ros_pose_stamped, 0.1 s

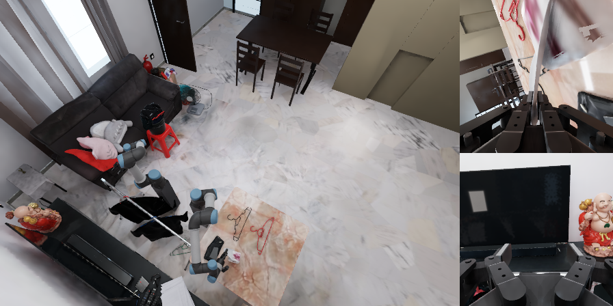R 153 -621 984, 100 -4 -6, -5 -100 -5, 72. L 321 746 867, -90 1 -43, 40 -31 -86, 5. Camera 608 923 3115, -47 -23 -85, -44 90 0
right_pose: {position: {x: 0.1528, y: -0.6208, z: 0.9837}, orientation: {x: -0.726, y: 0.035, z: -0.687, w: 0.003}}
right_gripper: {position: 0.0723}
left_pose: {position: {x: 0.3212, y: 0.7458, z: 0.8674}, orientation: {x: -0.685, y: -0.494, z: 0.432, w: 0.317}}
left_gripper: {position: 0.0052}

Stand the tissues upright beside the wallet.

right_pose: {position: {x: 0.1528, y: -0.6208, z: 0.9838}, orientation: {x: -0.726, y: 0.035, z: -0.687, w: 0.004}}
right_gripper: {position: 0.0724}
left_pose: {position: {x: 0.3194, y: 0.7465, z: 0.8627}, orientation: {x: -0.683, y: -0.493, z: 0.435, w: 0.317}}
left_gripper: {position: 0.0002}
